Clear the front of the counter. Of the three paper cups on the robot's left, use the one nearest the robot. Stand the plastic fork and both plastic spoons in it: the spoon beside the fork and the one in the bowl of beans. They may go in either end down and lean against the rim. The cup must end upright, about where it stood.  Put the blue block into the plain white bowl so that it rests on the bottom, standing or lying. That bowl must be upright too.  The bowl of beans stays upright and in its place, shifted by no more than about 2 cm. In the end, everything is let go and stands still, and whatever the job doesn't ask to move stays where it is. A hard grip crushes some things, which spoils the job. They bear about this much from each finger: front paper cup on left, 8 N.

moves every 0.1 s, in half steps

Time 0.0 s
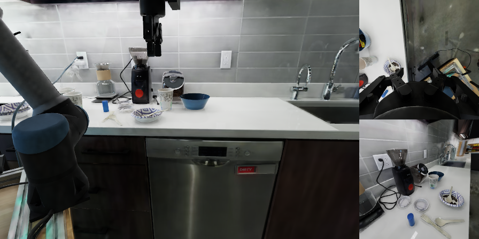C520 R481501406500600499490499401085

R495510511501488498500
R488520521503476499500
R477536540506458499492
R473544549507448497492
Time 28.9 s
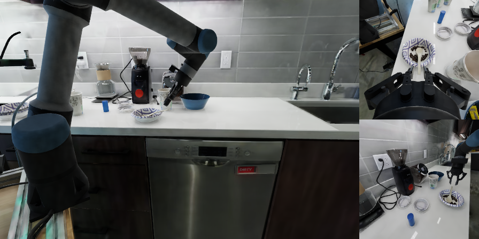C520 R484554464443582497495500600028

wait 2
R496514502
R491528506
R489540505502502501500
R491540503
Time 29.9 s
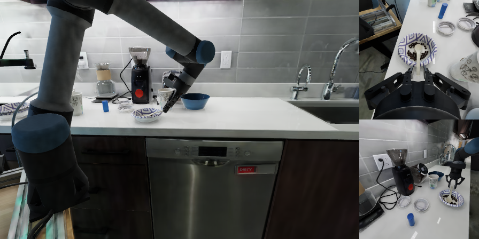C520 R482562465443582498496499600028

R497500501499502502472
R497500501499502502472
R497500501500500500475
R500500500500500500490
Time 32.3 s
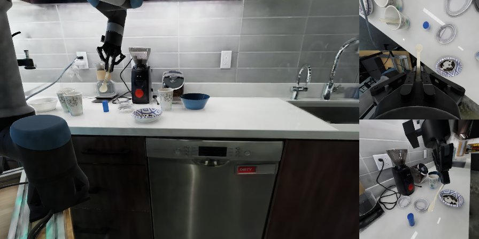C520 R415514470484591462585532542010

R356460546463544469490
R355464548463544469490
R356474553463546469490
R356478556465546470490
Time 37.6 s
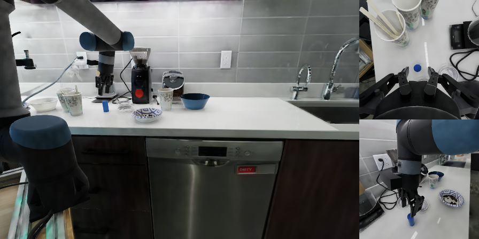C520 R397549497476597502517502598056

R501524498505492503500
R501512498
hold
hold
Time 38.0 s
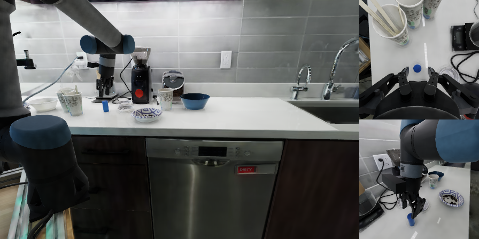C520 R397551497475597504514500599056

hold
R497522498
R493540495
R492558494
R493562495
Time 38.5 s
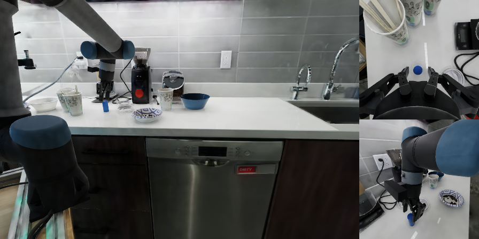C520 R396558496475597504514500599056

R495552497
R497540498
R498520499500500500486
R497510501500500500486
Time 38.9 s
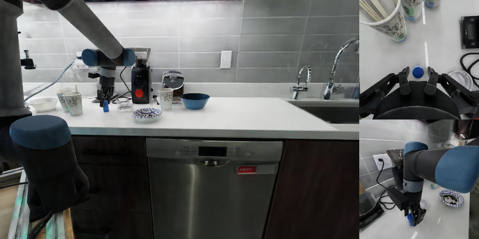C520 R396564496475597504514500599048

R496502499500500500460
R496502499499500502460
R498502499499500502460
R498502499500500500472
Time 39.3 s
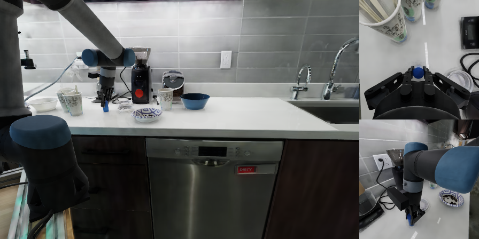C520 R396564496474597504514500599028

R498502499500500500472
R498502499500500500472
hold
hold
R496472499
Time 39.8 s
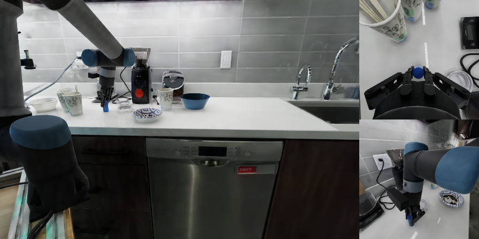C520 R396564496474597504514500599028

R490444500
R478396504
R469370506
R445352508
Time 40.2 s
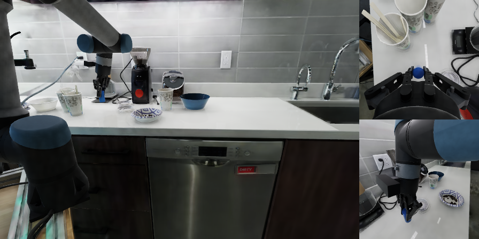C520 R392547496474597503514501599028

R429356511
R398374514
R384390517
R364408517
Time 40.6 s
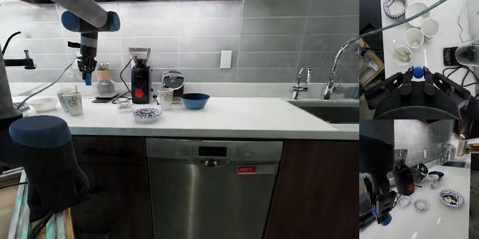C520 R377528498475597503514500599028

R360418519
R353434522
R351442521
R346458522
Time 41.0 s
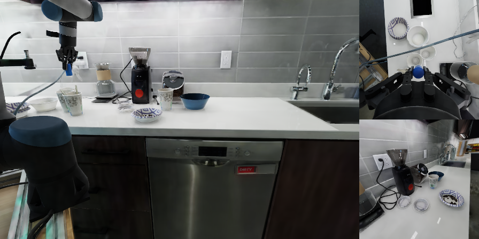C520 R348514502475597504514500599028

R344470521
R341490521
R341502521
R357542520
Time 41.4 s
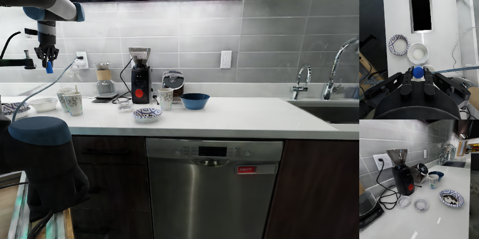C520 R320513506475597503514500599028

R373576519
R416614512
R447628507
R476614503
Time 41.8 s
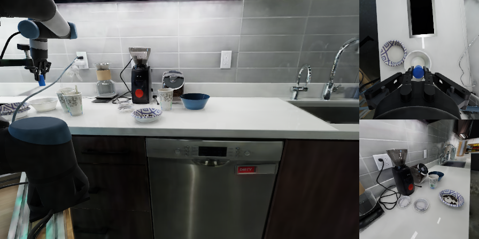C520 R306533508475597504514500599028

R483588500
R490544500
R496520499
hold
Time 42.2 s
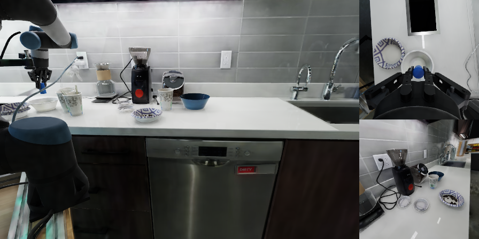C520 R304541509475597504514500599028

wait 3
R494518498
R490538498
R485566497
R485580497
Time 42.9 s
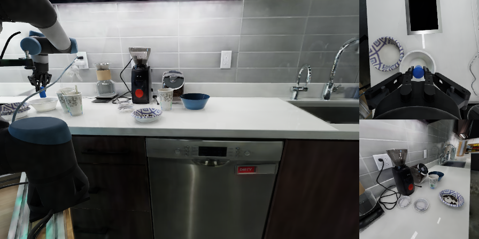C520 R303548508475597504514500599028

R490584498
R495578497
R498558499
R498542499
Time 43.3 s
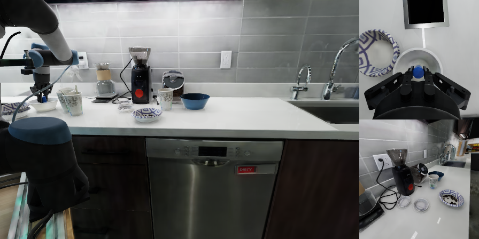C520 R302561508475597504514500599028

R500520500500500500525
R499510497500500500525
R501502498500500500525
R500500500500500500516
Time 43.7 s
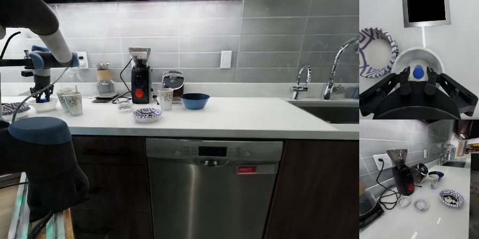C520 R302563508475597504514500599051

hold
hold
hold
R500470500
R500442500
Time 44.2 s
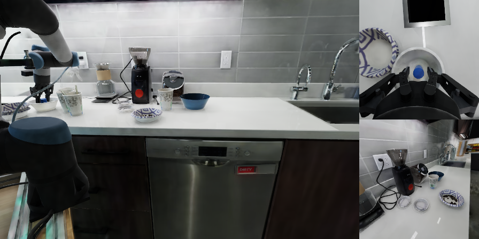C520 R302563508475597504514500599052

R500404500500500500531
R500386500500500500531
R499392502502500501530
R499410502502500501517
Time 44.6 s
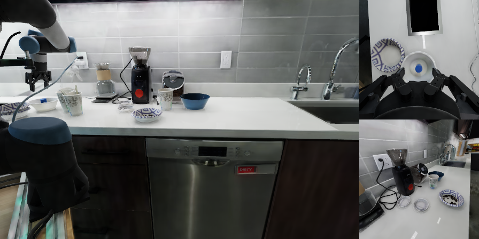C520 R302544508475597503514501599082

R500450500
R500472500
R500490500
R500490500
R500490500
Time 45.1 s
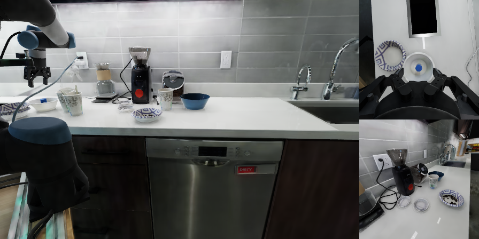C520 R302540508475597503514500599085

R500490500
R500494500
hold
hold
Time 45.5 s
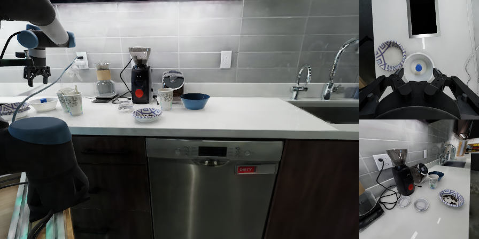C520 R302539508475597504514500599085

hold
hold
hold
hold
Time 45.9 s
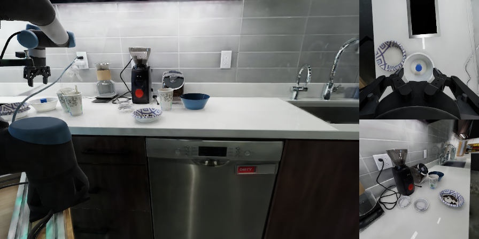C520 R302539508474597504514500599085

hold
hold
hold
hold
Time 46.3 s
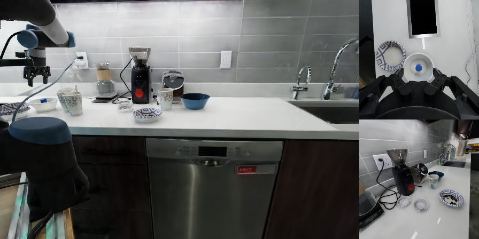C520 R302539508474597504514500599085

hold
hold
hold
hold
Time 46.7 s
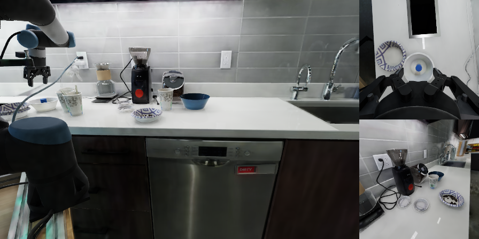C520 R302539508474597504514500599085

done
